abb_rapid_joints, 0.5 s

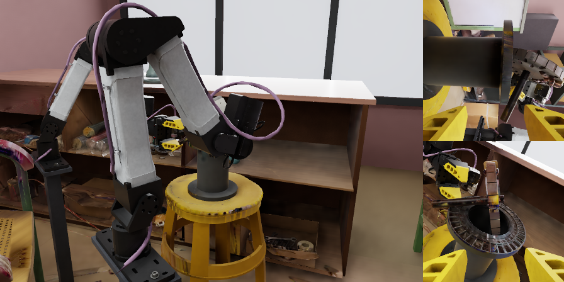R joints -1 85 26 40 -63 -41, 318 -168 211, 44 88 -15, 85 -36 38, 50. L joints -15 121 35 78 58 -86, 342 71 147, 28 -96 -7, 6 -5 100, 50. Camera -211 -828 453, 58 76 -29, 80 -60 0
T_ROB_R: MoveAbsJ [-0.8,85.4,25.5,40.2,-62.7,-40.6], vmax, fine, tool0;
T_ROB_R: g_MoveTo 50.0;
T_ROB_L: MoveAbsJ [-15.4,120.6,35.0,78.1,57.9,-86.1], vmax, fine, tool0;
T_ROB_L: g_MoveTo 49.8;

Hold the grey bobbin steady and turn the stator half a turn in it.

T_ROB_R: MoveAbsJ [-0.5,85.4,26.6,40.4,-64.4,-41.2], vmax, fine, tool0;
T_ROB_R: g_MoveTo 48.8;
T_ROB_L: MoveAbsJ [-15.8,121.1,35.6,80.5,58.5,-86.6], vmax, fine, tool0;
T_ROB_L: g_MoveTo 49.5;
